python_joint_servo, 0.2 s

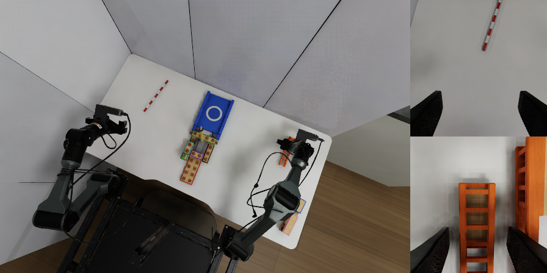R joints -13 137 -104 2 46 -12, 516 -397 22, 25 0 -97, 0 -100 0, 57. L joints 15 57 -44 -7 49 10, 248 364 236, 52 9 -85, 15 -99 0, 76. Camera 153 -96 1151, 20 10 -97, 42 -91 0
right.servo_j([-0.220, 2.384, -1.823, 0.042, 0.809, -0.206])
right.gripper.move(0.057)
left.servo_j([0.266, 0.992, -0.768, -0.114, 0.852, 0.173])
left.gripper.move(0.076)

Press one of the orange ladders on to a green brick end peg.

right.servo_j([-0.215, 2.404, -1.830, 0.042, 0.785, -0.195])
right.gripper.move(0.058)
left.gripper.move(0.077)
